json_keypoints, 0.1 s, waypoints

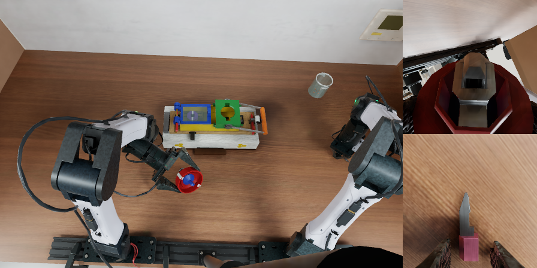R 331 -453 16, -11 -13 -99, -74 68 -1, 30. L 192 65 102, -41 -82 -40, 69 -56 45, 79. Camera -32 33 836, 45 0 -89, 3 -100 2
{"right": {"points": [344.2, -436.5, 134.4, 349.8, -469.6, 16.5, 312.8, -435.5, 15.9]}, "left": {"points": [241.0, 163.9, 150.0, 226.2, 37.5, 124.5, 157.7, 93.4, 79.7]}}

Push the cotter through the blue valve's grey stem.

{"right": {"points": [344.2, -436.2, 133.6, 350.8, -469.0, 15.7, 313.7, -435.9, 14.9]}, "left": {"points": [240.7, 164.0, 150.3, 212.1, 49.1, 115.5, 172.2, 81.5, 89.2]}}
